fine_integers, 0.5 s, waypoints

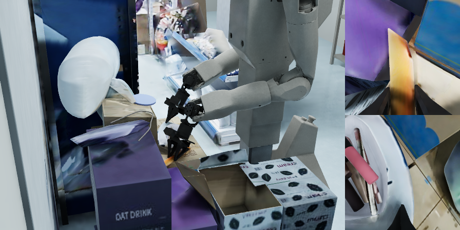R 429 -51 66, 62 32 -72, 72 -59 36, 0. L 467 173 13, 52 31 -80, 51 -86 0, 29. Camera 910 1718 998, -25 -86 -44, -96 28 0
42940,-5080,6557,25226,14116,11690,0,46707,17343,1321,-27259,-7532,-9212,2908

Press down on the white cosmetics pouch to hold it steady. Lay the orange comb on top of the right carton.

42773,-5080,6257,25290,14182,11573,0,43839,19795,4029,-27560,-6930,-9242,2513
